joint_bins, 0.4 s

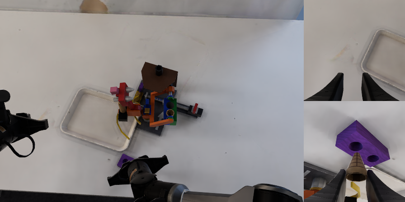R joints 71 105 -59 -43 35 -96, 173 58 73, 46 21 -86, -41 91 0, 23. L joints 8 49 -46 -2 54 1, 227 331 247, 58 12 -80, 17 -99 -3, 22. Camera -1 -14 873, 43 4 -90, 6 -100 -2

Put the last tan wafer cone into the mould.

127 128 127 129 129 127 54 128 128 128 128 128 128 59
